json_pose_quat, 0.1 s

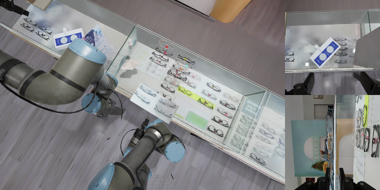R 111 -68 208, 100 -1 0, 0 1 -100, 20. L 232 710 656, 34 0 -94, 0 -100 0, 88. Camera 82 -25 1207, 14 8 -99, 49 -87 0
{"right": {"position": [0.111, -0.068, 0.208], "rotation": [0.500, -0.496, 0.504, -0.500], "gripper": 0.020}, "left": {"position": [0.232, 0.710, 0.656], "rotation": [0.000, 0.985, 0.002, 0.172], "gripper": 0.088}}

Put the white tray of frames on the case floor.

{"right": {"position": [0.111, -0.076, 0.208], "rotation": [0.502, -0.499, 0.500, -0.498]}, "left": {"rotation": [0.001, 0.985, 0.002, 0.172]}}
